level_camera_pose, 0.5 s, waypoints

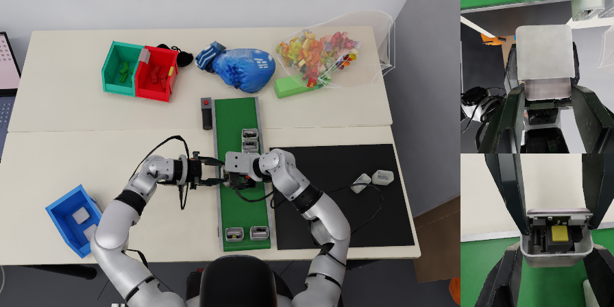R -7 884 307, -68 73 6, 3 -6 100, 46. L -28 852 306, 92 39 8, -5 -9 99, 36. Camera 1008, -1 92 39, 100 1 0
R498721327432573506503494600046 L493713326592539508495491599036

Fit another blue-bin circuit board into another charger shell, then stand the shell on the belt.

R498721327432573506503494600032 L493713326592539508495491599050
